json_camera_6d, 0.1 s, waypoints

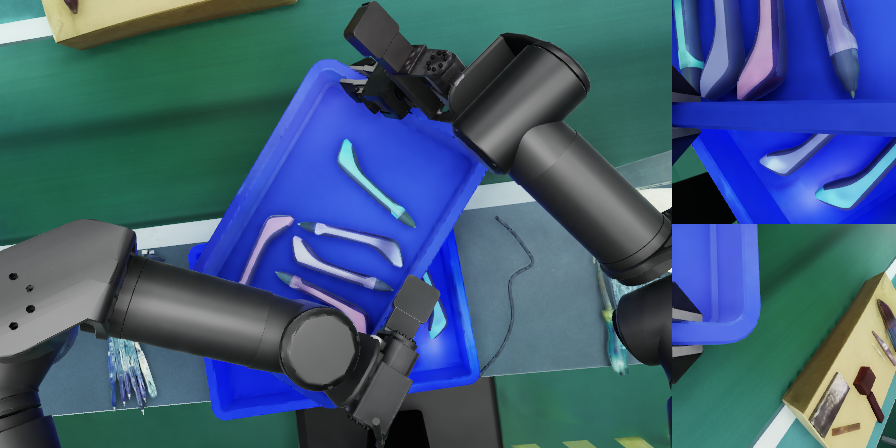R 29 -218 725, -54 -29 79, 52 -85 5, 17. L 35 213 708, -6 24 97, 86 51 -7, 17. Camera 861, -10 -4 -99
{"right": {"position": [0.029, -0.218, 0.725], "rotation": [-0.664, -0.435, -0.609, 0.518, -0.854, 0.046], "gripper": 0.017}, "left": {"position": [0.035, 0.213, 0.708], "rotation": [0.511, -0.825, 0.240, 0.857, 0.510, -0.070], "gripper": 0.017}}

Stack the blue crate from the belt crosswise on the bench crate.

{"right": {"position": [-0.010, -0.192, 0.728], "rotation": [-0.715, -0.349, -0.606, 0.396, -0.916, 0.061], "gripper": 0.000}, "left": {"position": [0.055, 0.233, 0.705], "rotation": [0.401, -0.880, 0.254, 0.915, 0.396, -0.072], "gripper": 0.000}}
